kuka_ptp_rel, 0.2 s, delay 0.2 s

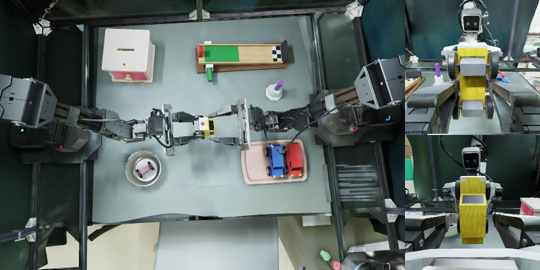R joints 8 5 54 9 -59 -4, -38 -13 175, -1 100 -1, 100 1 0, 58. L joints -10 5 55 -12 -61 7, -38 19 177, -1 -100 0, -100 1 1, 36. Camera -213 25 1029, 18 -1 -98, -6 -100 0

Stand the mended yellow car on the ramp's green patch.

R: PTP_REL {A1 -0.03, A2 -0.19, A3 -0.04, A4 0.04, A5 0.37, A6 -0.04}
R: GRIP(0.0)
L: GRIP(0.0)
